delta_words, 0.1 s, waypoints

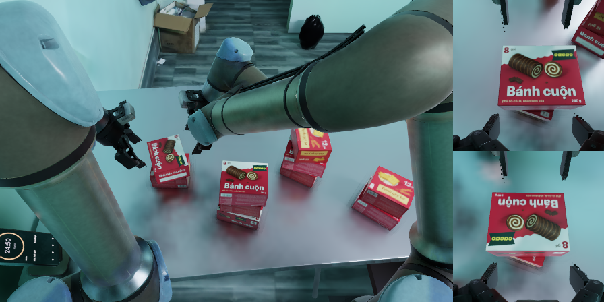R -97 745 606, -41 91 -13, -31 0 95, 88. L -241 746 562, 40 91 13, 31 0 -95, 87. Camera 884, 0 79 61, 100 0 0

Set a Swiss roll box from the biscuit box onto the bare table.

R left 1 down 6 near 2 tipaway 0 close 39 L down 5 near 1 cw 1 close 39
